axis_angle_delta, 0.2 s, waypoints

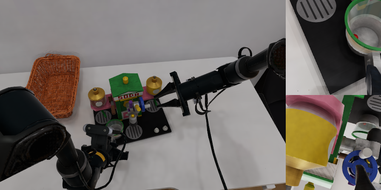R 385 -102 153, 6 86 -51, -92 -15 -36, 25. L 304 70 45, 68 -20 -71, -27 -96 1, 8. Camera 8 -5 695, 60 -7 -80, -11 -99 0

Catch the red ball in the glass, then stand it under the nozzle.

right position: 0.0 0.1 -0.3; rotation: 0.15 0.75 -0.65 0.6; gripper: 2.4
left position: -0.4 -1.6 -0.1; rotation: 0.90 0.41 -0.13 1.0; gripper: 0.0
